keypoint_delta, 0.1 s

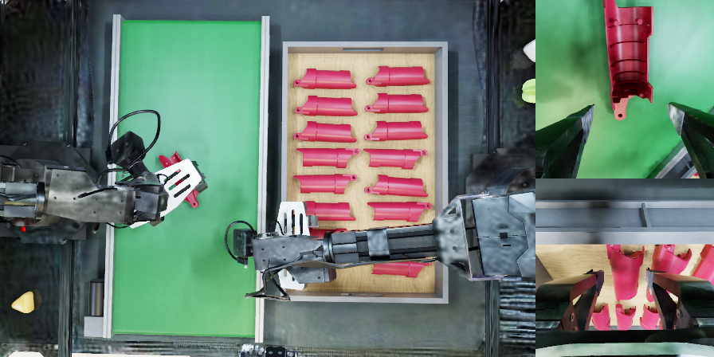R 66 842 -93, 38 93 0, 1 0 100, 46. L -174 804 -2, 17 98 10, 81 -20 55, 64. Camera 885, -3 100 3, 100 3 0

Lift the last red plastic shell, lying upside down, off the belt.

R505449501481506483479510510 L502520506503498503497500497
